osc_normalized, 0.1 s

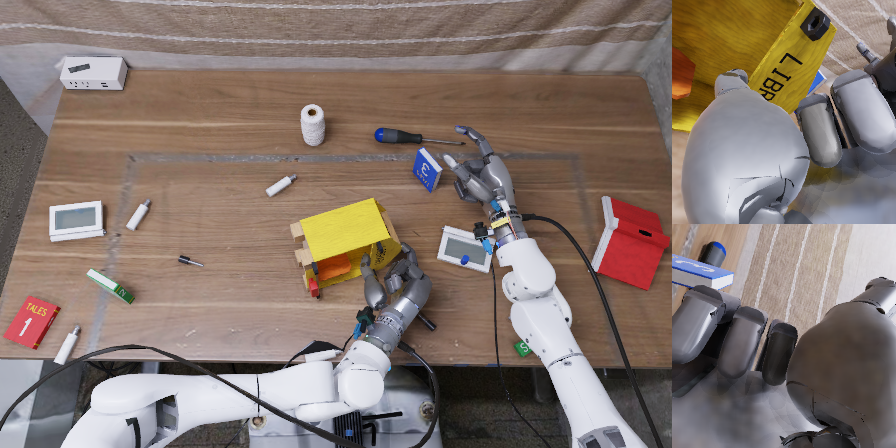R 662 -198 193, 47 85 24, -82 33 46, 95, tips -46 -113 235, -52 -223 235, -14 -149 134, 6 -152 126, 27 -156 120. L 493 -74 91, 95 31 -1, 31 -95 -1, 63, tips -49 132 235, -52 207 235, -9 137 132, 10 139 129, 36 142 125. Camera 108 25 1037, 43 -1 -90, -1 -100 0

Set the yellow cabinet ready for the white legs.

[-0.050, 0.017, -0.033, -0.091, -0.032, 0.062, -0.08, 0.019, -0.057, -0.005, 0.034, 0.071, -0.003, 0.000, 0.000, 0.000, 0.000, 0.000, 0.000, 0.000, 0.000, 0.000, -0.002, 0.006, 0.032, -0.031, 0.089, 0.001, 0.58, 0.000, 0.000, 0.000, 0.000, 0.000, 0.000, 0.000, 0.000, 0.000, 0.000, 0.000, 0.000, 0.000, 0.000, 0.000]
